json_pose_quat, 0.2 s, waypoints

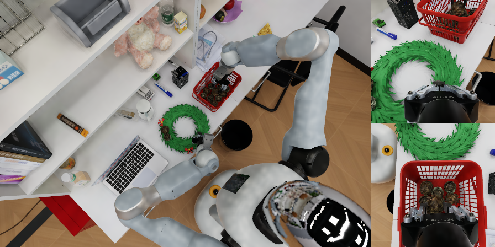R 441 -367 90, -2 17 -99, 100 7 -1, 38. L 360 -136 39, 47 -40 -79, -78 -61 -15, 0. Camera 223 118 1227, 18 -20 -96, -73 -68 0
{"right": {"position": [0.441, -0.367, 0.090], "rotation": [0.067, -0.680, -0.728, -0.054], "gripper": 0.038}, "left": {"position": [0.360, -0.136, 0.039], "rotation": [0.072, 0.839, -0.435, 0.317], "gripper": 0.000}}

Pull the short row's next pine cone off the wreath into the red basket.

{"right": {"position": [0.442, -0.365, 0.065], "rotation": [0.069, -0.680, -0.728, -0.056], "gripper": 0.021}, "left": {"position": [0.362, -0.135, 0.040], "rotation": [0.071, 0.840, -0.436, 0.317]}}
